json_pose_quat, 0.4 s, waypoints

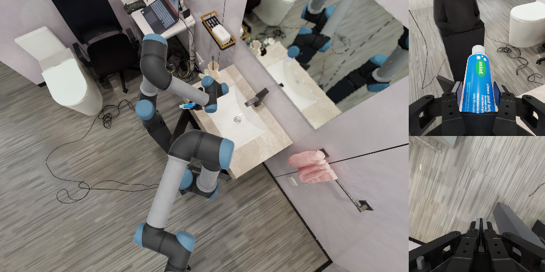R -187 -581 804, 0 0 -100, -40 92 0, 1. L 301 194 600, -73 31 -61, 39 92 0, 43. Camera 62 -388 1848, 15 25 -96, 86 -51 0
{"right": {"position": [-0.187, -0.581, 0.804], "rotation": [0.000, -0.203, 0.979, -0.001], "gripper": 0.001}, "left": {"position": [0.301, 0.194, 0.600], "rotation": [0.432, -0.179, -0.879, -0.087], "gripper": 0.043}}

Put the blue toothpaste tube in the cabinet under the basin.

{"right": {"gripper": 0.000}, "left": {"position": [0.224, 0.165, 0.597], "rotation": [0.406, -0.351, -0.826, -0.172], "gripper": 0.028}}
